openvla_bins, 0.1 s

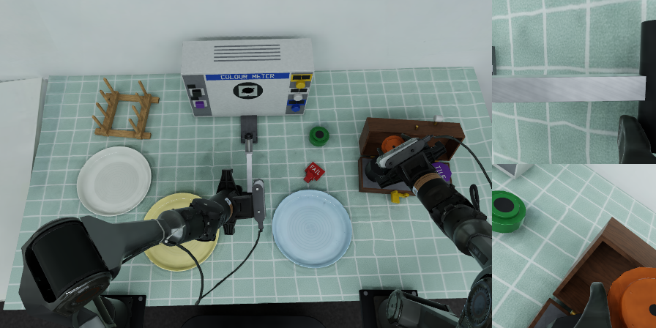R 323 -39 794, -14 -59 80, 82 -52 -24, 50. L -20 74 862, 24 -12 96, 2 99 12, 18. Camera 858, -2 -38 -92

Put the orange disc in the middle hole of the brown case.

135 130 130 124 124 141 22 128 128 128 128 128 128 0
